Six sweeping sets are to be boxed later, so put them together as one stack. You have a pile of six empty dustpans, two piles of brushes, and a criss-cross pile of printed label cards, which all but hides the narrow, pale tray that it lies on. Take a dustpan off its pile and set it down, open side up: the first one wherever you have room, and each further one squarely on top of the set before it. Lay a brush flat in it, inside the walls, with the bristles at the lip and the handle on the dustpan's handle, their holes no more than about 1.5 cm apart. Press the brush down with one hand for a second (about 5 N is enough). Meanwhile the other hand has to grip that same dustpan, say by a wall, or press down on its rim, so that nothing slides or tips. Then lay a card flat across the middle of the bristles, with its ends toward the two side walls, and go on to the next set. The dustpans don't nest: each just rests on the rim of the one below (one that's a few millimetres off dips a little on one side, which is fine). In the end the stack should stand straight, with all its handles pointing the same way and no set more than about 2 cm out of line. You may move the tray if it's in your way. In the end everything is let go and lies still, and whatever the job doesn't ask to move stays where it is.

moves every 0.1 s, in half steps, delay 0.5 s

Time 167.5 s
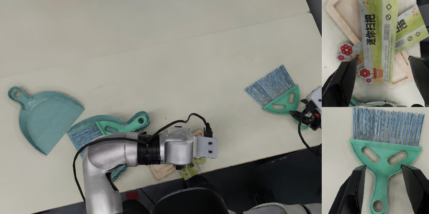C574 R595724316455573552576501565043e598675249 L515724283508600498495499400061e476664274

R506496499
R504496499
hold
hold
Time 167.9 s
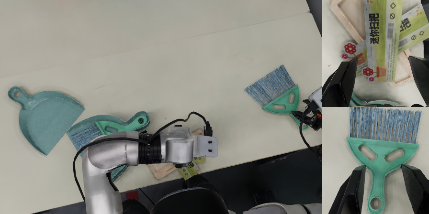C574 R596724316456573552577501564043e598675249 L514724284508600500495500400061e476663274

hold
hold
hold
hold
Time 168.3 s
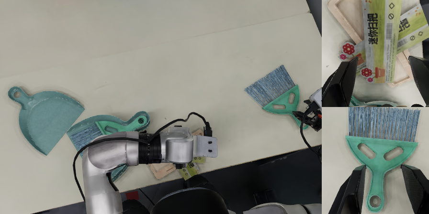C574 R597724315457574552577500564043e598675249 L514724284508600499495500400061e476663274

hold
L502514500
L506528501
L506536501
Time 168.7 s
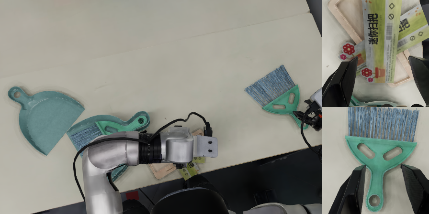C574 R597724315457573552577500564043e598675249 L515724284508600499495500400061e476663274

L501536504
L499528504
L499522504e504502501
L499516504e504496501
L498514500
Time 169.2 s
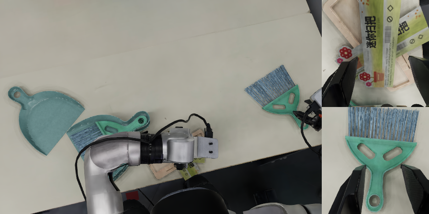C574 R597724315457573552577500564043e598674249 L515727284508600498495499400061e477665275

L501510496
L501508496
L501506496498502500479
L499506496498502500479
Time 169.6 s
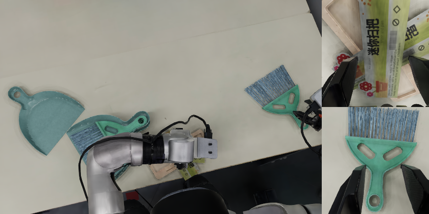C574 R597724315457573552577500564043e598674249 L515731285508600500495501400061e477667275

L498508500500502500487
L498508502502500500494
L498506502502500500494
L498506502502500500494
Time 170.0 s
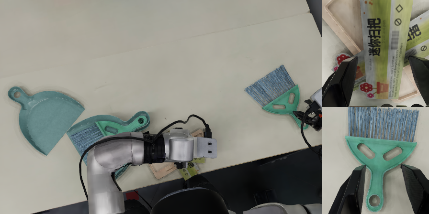C574 R597724315457573552577500564043e598674249 L516731284508600499495499400053e478666275

L498498502502500500504
L498490500
L498468500
L498446498
L501456496
L501480494
L501496494
